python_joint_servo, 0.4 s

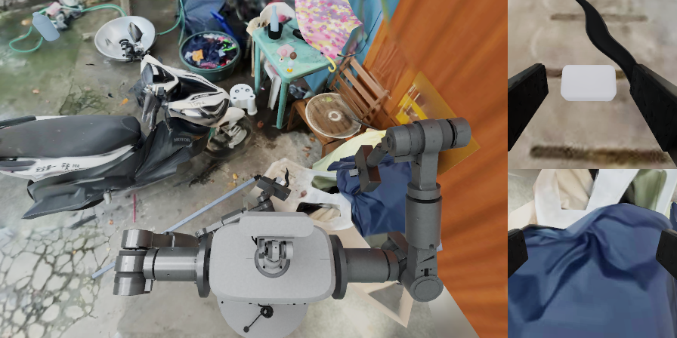R joints 46 100 -95 -108 -157 30 -107, 376 -391 793, -1 1 -100, 100 0 -1, 94. L joints -99 -112 152 -69 29 57 -41, 524 -96 479, 59 -35 -73, -51 -86 -1, 60. Camera -120 39 1843, 47 1 -88, 1 -100 -1
right.servo_j([0.807, 1.750, -1.661, -1.891, -2.737, 0.530, -1.873])
right.gripper.move(0.094)
left.servo_j([-1.723, -1.955, 2.652, -1.196, 0.507, 0.998, -0.715])
left.gripper.move(0.060)

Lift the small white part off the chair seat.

left.servo_j([-1.727, -1.956, 2.647, -1.179, 0.509, 0.980, -0.720])
